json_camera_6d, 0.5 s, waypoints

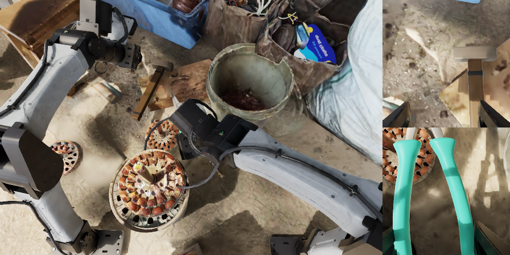R 7 38 615, -21 5 98, 93 -29 21, 64. L -189 -224 673, 18 -23 96, 95 29 -11, 59. Camera 723, -2 -42 -91
{"right": {"position": [0.007, 0.038, 0.615], "rotation": [-0.289, -0.957, -0.017, 0.935, -0.286, 0.211], "gripper": 0.064}, "left": {"position": [-0.189, -0.224, 0.673], "rotation": [0.254, -0.929, -0.271, 0.949, 0.293, -0.114], "gripper": 0.059}}

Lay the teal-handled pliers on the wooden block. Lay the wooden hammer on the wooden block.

{"right": {"position": [-0.036, -0.016, 0.620], "rotation": [-0.174, -0.984, -0.049, 0.970, -0.180, 0.166], "gripper": 0.024}, "left": {"position": [-0.250, -0.187, 0.679], "rotation": [0.275, -0.949, -0.154, 0.938, 0.299, -0.173], "gripper": 0.060}}
